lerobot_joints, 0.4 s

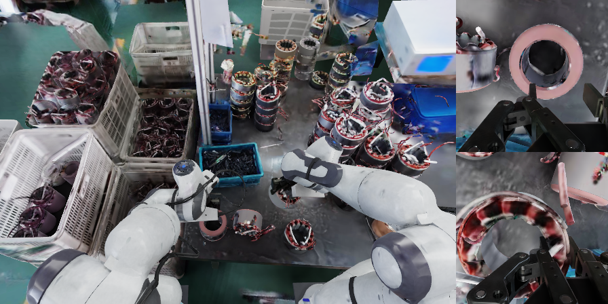R joints 27 -13 -15 -153 32 139 -24, 393 -155 164, -3 40 -91, -16 90 40, 25. L joints 0 -21 -29 -162 -29 143 -5, 322 130 135, -2 -14 -99, 0 99 -14, 58. Camera -99 47 1163, 57 -1 -82, -2 -100 -1
{"right_j1.pos": 26.6, "right_j2.pos": -12.9, "right_j3.pos": -15.3, "right_j4.pos": -152.6, "right_j5.pos": 32.0, "right_j6.pos": 138.6, "right_j7.pos": -23.7, "right_grip.pos": 29, "left_j1.pos": 0.2, "left_j2.pos": -20.7, "left_j3.pos": -28.5, "left_j4.pos": -161.8, "left_j5.pos": -28.6, "left_j6.pos": 142.8, "left_j7.pos": -5.1, "left_grip.pos": 66}

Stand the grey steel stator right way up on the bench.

{"right_j1.pos": 24.0, "right_j2.pos": -1.2, "right_j3.pos": -5.5, "right_j4.pos": -150.5, "right_j5.pos": 2.7, "right_j6.pos": 149.8, "right_j7.pos": 4.6, "right_grip.pos": 0, "left_j1.pos": 5.4, "left_j2.pos": -23.2, "left_j3.pos": -35.0, "left_j4.pos": -162.8, "left_j5.pos": -20.6, "left_j6.pos": 141.4, "left_j7.pos": -11.9, "left_grip.pos": 65}
